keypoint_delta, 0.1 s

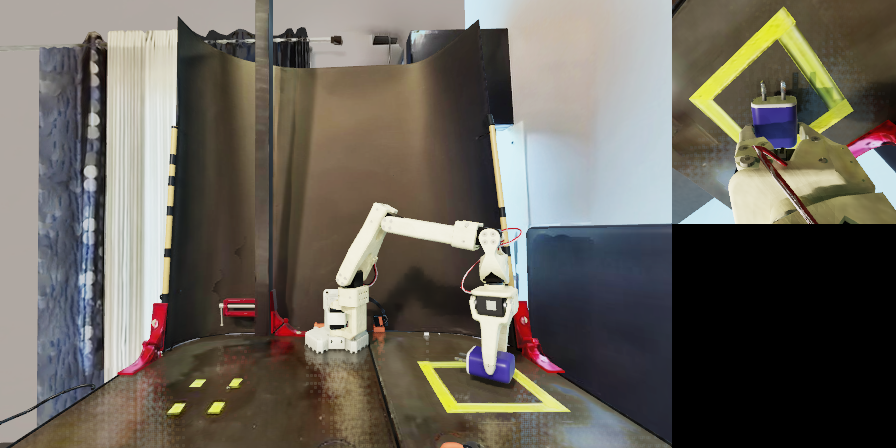R 206 163 429, 2 100 -1, 65 0 76, 42. Camera 196, 0 -3 100, 100 1 0

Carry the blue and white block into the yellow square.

R497517504531500530476500466
